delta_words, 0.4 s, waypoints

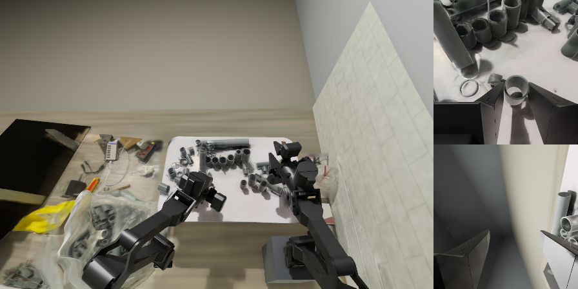R 193 718 441, -31 17 94, -15 96 -22, 54. L -40 867 362, 40 69 61, 85 -2 -53, 23. Camera 914, -1 84 54, 100 2 0

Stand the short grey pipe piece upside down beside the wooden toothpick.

R right 0 close 1 L left 1 down 6 cw 1 close 4
